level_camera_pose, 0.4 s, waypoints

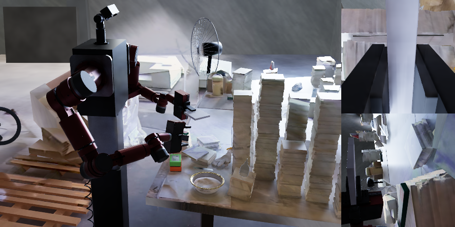R 75 739 1714, 58 28 77, -15 96 -24, 77. L 118 699 1949, 56 8 -83, -5 100 7, 10. Camera 916, 0 34 94, 100 0 0
R519685678558528577485596476077 L529675737556508417495600507010

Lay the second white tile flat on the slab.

R526701673527545585486589457077 L542699768537521410491598519000
